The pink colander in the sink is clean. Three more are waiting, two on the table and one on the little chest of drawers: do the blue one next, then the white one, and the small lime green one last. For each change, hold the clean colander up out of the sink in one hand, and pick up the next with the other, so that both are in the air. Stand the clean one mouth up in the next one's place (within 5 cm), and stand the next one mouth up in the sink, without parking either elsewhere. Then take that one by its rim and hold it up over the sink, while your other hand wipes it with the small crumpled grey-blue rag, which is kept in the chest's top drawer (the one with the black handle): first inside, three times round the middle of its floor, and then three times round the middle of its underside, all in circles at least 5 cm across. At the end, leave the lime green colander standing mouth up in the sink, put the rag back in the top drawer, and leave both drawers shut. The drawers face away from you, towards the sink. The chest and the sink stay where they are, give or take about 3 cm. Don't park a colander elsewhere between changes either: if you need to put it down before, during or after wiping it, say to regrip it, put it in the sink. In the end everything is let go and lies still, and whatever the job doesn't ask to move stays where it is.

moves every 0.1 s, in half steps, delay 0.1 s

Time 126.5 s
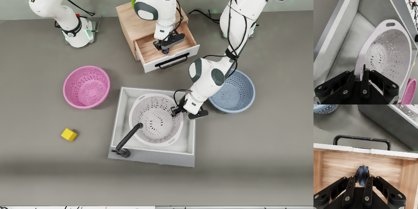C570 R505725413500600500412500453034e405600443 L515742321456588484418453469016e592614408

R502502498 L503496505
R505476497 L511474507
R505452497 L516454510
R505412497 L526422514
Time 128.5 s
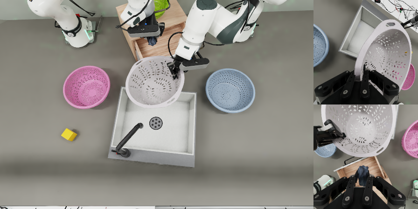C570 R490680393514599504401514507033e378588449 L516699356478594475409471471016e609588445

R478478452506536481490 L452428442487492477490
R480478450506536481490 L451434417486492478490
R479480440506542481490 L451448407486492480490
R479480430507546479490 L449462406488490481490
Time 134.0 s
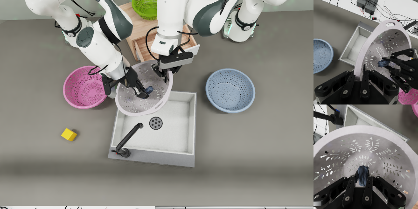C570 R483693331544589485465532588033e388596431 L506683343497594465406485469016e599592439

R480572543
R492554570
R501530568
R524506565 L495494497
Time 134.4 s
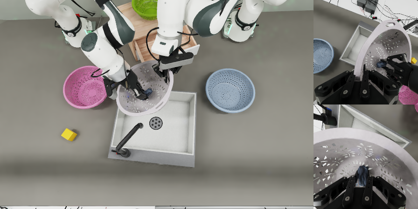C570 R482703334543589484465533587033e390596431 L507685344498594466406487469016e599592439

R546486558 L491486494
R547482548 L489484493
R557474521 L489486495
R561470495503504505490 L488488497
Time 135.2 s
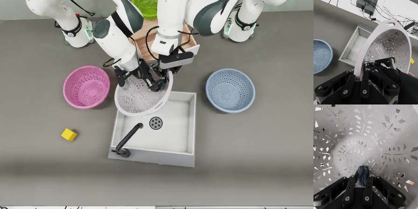C570 R495694340546588485465534587033e391596433 L506682343496594465406484469016e599592439

R508510412500504508490 L503510505
R490516401500504510490 L503510505
R481520412500504510490 L503510507
R460530415500502510490 L503508505
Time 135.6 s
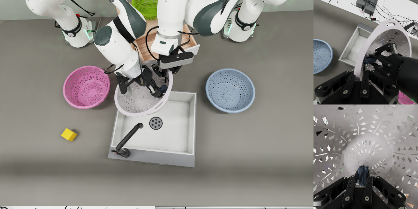C570 R498691330546587485466533588033e395600428 L505682343496594465406485469016e599592439

R442538423500500510490 L503506505
R442538438500498508490 L503504503
R431544460500498508490
R424550481501498506490
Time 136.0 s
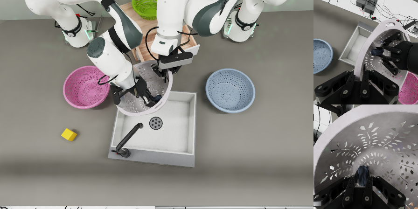C570 R492693321544588484466533588033e396602424 L505683343497594465406485469016e599592439

R435546498
R433550526
R429550552 L500496498
R434544555 L498494498
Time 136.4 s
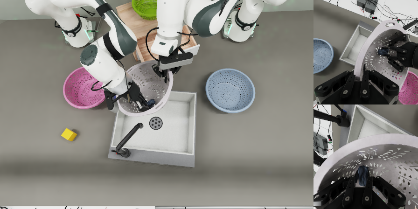C570 R484698318543589483465534587033e394602423 L506684344498594466406486469016e599592439

R445540580 L497490495
R459534599 L497490495
R472528594 L497490495
R497518602 L497490495
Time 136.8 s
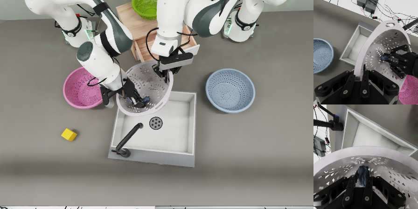C570 R479702323543589482465534587033e391599426 L506685344498594466406487469016e599592439

R517510604 L497490495
R522508591 L497492495
R540500579506502501490 L497492497
R555492564505504503490 L497494497
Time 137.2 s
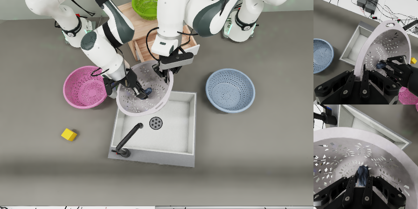C570 R482702335544588483464534587033e389596431 L506684343498594466406486469016e599592439

R549494548505504503490 L494496499
R556488523503504505490 L494498501
R564482498503502507490 L494500501
R556486488503502507490 L494502501
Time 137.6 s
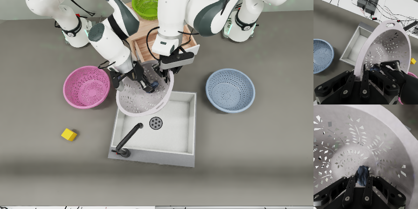C570 R490698341545588484465534587033e390595433 L506683343497594465406485468016e599592439

R551490458503502507490 L495506503
R542496432503502507490 L501510506
R530504429502504509490 L503512507
R510510412502504509490 L503512507
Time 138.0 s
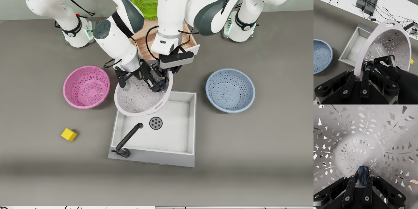C570 R496693339546587485465534587033e392597432 L505682342496593465406484469016e599592439

R490518399500504510490 L503512507
R483522410500504510490 L503512507
R460532415500502510490 L503510507
R442538423500500510490 L505508503
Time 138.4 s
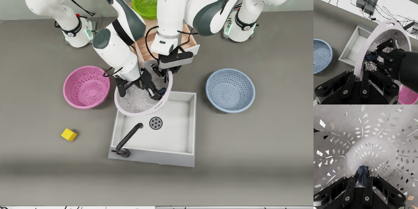C570 R497691327546588485466533588033e395601426 L505683343496594465406484469016e599592439

R442538440500500508490 L506504501
R431544460500500508490 L506502499
R424550483501498506490 L506500499
R433548497 L506500499
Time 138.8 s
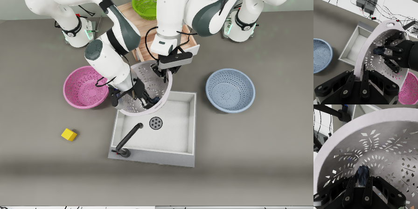C570 R489694319544588483466534588033e395602423 L505683343497594465406485469016e599592439

R431552525 L504498499
R429552552 L503496497
R434544555 L501494496
R447538580 L499490496
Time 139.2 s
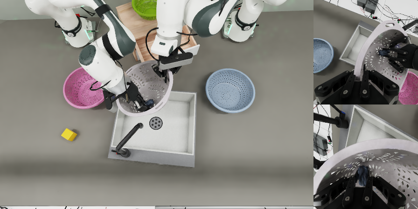C570 R482700319543588483465534587033e393601423 L506685344498594466406486468016e599592439

R461534600 L497490495
R472528596 L497490495
R497518602 L497490495
R517510604 L497490495
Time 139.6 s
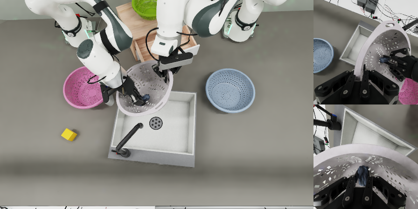C570 R478703327543589483465534587033e390598428 L506685344498594466406486468016e599592439

R522508591 L497492495
R540500579506504501490 L497494497
R553494563505504503490 L496496499
R548494550505504505490 L494498501
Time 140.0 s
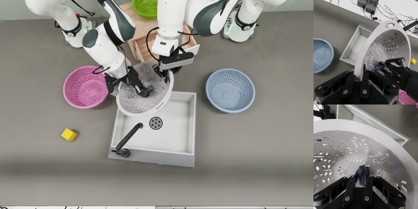C570 R484701337544588483465534587033e389595432 L507684343498594466406486468016e599592439

R556488523503502505490 L494498501
R564482498503502505490 L494500501
R555486486503502507490 L494502501
R549490458505502507490 L497504503
